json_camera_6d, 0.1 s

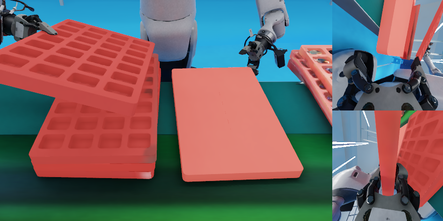R -313 -196 772, 93 35 -14, -25 86 44, 31. L 305 -172 1098, -60 75 -26, -38 -56 -74, 119. Camera 602, 0 -76 -64
{"right": {"position": [-0.313, -0.196, 0.772], "rotation": [-0.278, 0.372, -0.886, -0.254, 0.861, 0.441], "gripper": 0.031}, "left": {"position": [0.305, -0.172, 1.098], "rotation": [0.700, 0.344, -0.626, -0.384, -0.559, -0.735], "gripper": 0.119}}

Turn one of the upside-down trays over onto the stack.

{"right": {"position": [-0.327, -0.177, 0.791], "rotation": [-0.265, 0.456, -0.850, -0.244, 0.821, 0.516], "gripper": 0.000}, "left": {"position": [0.301, -0.159, 1.090], "rotation": [0.700, 0.343, -0.626, -0.381, -0.563, -0.734], "gripper": 0.120}}
